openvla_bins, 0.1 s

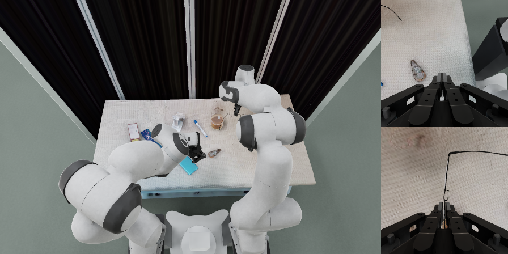R 273 -86 1345, 1 61 79, -27 76 -59, 4. L 62 144 1145, 62 40 68, -1 87 -50, 1. Camera 1240, -2 -50 -87

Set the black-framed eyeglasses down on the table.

123 140 122 129 143 153 1 137 130 134 128 132 126 0
